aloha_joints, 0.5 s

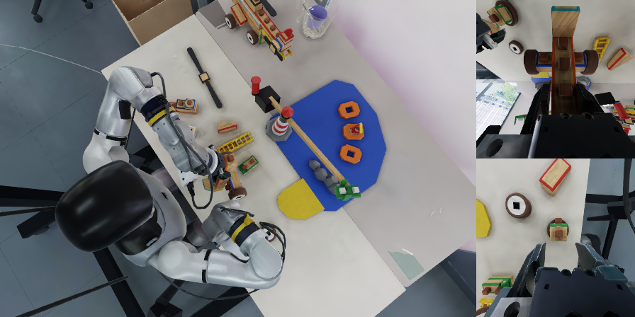R joints -96 -63 97 -50 -45 -82 50, 113 -175 80, 0 -25 -97, -100 5 -1, 47. L joints -119 49 -88 -32 2 -6 -60, 213 -29 181, 30 -31 -90, 32 92 -21, 31. Camera 177 -135 900, 11 15 -98, 78 -63 0
[-2.079, 0.847, -1.534, -0.555, 0.038, -0.102, -1.038, 0.38, -1.671, -1.101, 1.685, -0.866, -0.793, -1.425, 0.867, 0.57]

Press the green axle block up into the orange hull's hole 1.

[-2.078, 0.848, -1.535, -0.558, 0.038, -0.101, -1.038, 0.00, -1.585, -1.122, 1.618, -0.843, -0.885, -1.494, 0.792, 0.57]
